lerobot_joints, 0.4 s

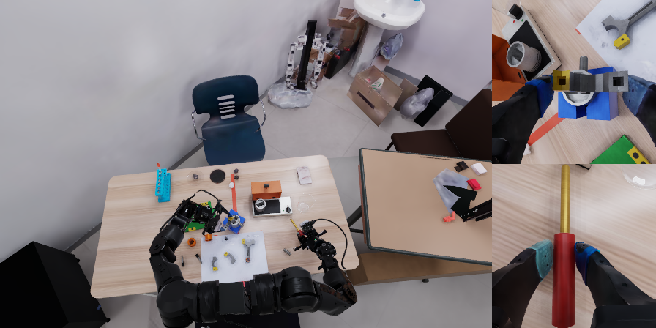R joints -11 47 -13 67 31 25 -6, 254 -294 43, 61 26 -75, 39 -92 0, 18. L joints -54 -24 74 41 45 -35 -66, 312 30 132, -17 -76 -63, -70 54 -46, 58. Camera -42 -37 1251, 50 -3 -87, -11 -99 -2
{"right_j1.pos": -11.1, "right_j2.pos": 47.3, "right_j3.pos": -13.5, "right_j4.pos": 67.3, "right_j5.pos": 31.2, "right_j6.pos": 25.4, "right_j7.pos": -6.1, "right_grip.pos": 19, "left_j1.pos": -53.9, "left_j2.pos": -24.1, "left_j3.pos": 73.8, "left_j4.pos": 41.0, "left_j5.pos": 44.6, "left_j6.pos": -34.7, "left_j7.pos": -66.2, "left_grip.pos": 62}

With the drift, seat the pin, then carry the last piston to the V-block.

{"right_j1.pos": -12.8, "right_j2.pos": 47.3, "right_j3.pos": -16.1, "right_j4.pos": 77.1, "right_j5.pos": 28.2, "right_j6.pos": 24.7, "right_j7.pos": -8.8, "right_grip.pos": 0, "left_j1.pos": -53.8, "left_j2.pos": -22.6, "left_j3.pos": 74.2, "left_j4.pos": 38.1, "left_j5.pos": 44.9, "left_j6.pos": -33.0, "left_j7.pos": -67.3, "left_grip.pos": 19}
